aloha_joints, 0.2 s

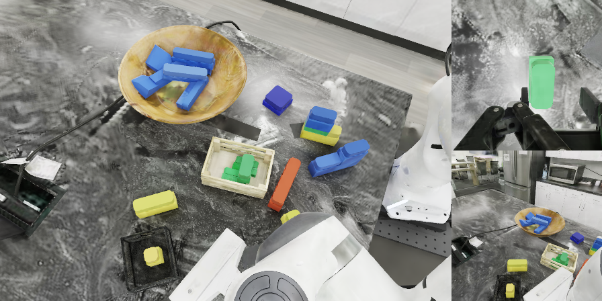R joints 33 7 19 -126 -3 131 -105, 337 420 59, -1 -1 -100, -38 -92 2, 60. Camera 385 428 697, 13 -43 -89, -95 -31 1
[0.568, 0.120, 0.332, -2.200, -0.055, 2.289, -1.830, 0.67]

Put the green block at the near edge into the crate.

[0.574, 0.204, 0.325, -2.204, -0.103, 2.386, -1.791, 0.67]
